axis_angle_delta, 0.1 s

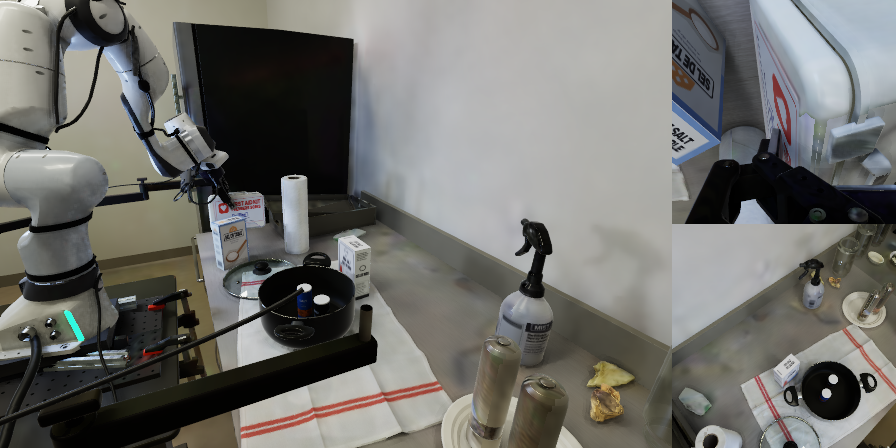R 400 436 186, 43 13 -89, 7 98 18, 83. Camera 258 -797 564, 38 85 -36, 91 -41 0

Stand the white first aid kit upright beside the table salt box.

position: 1.6 0.7 -1.4; rotation: 0.23 -0.15 0.96 3.5; gripper: 4.3
